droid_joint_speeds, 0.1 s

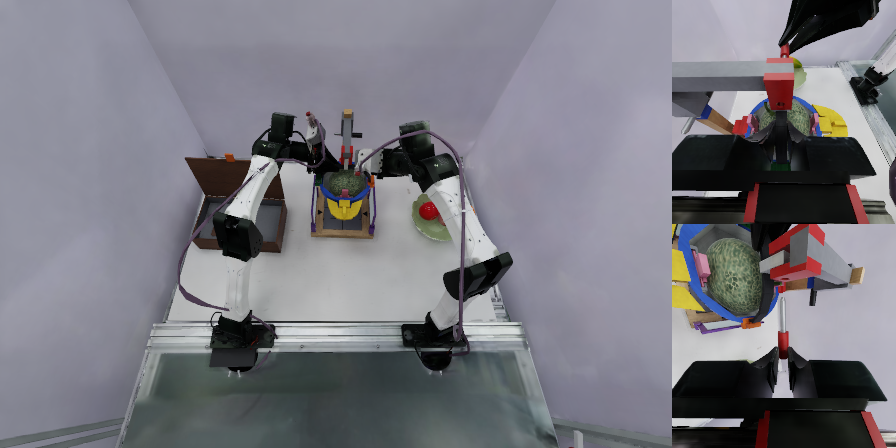R joints 21 100 115 -53 -12 -74, 445 -134 349, 64 46 -61, 70 -3 72, 15. L joints -17 130 136 -41 73 35, 465 10 307, -4 -99 -16, -100 4 -1, 18. Camera -132 25 973, 50 -2 -87, -1 -100 2

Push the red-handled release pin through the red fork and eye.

[0.00, 0.00, 0.00, 0.00, 0.00, 0.00, 1.00, 0.01, 0.02, 0.02, -0.01, 0.01, -0.01, 1.00]
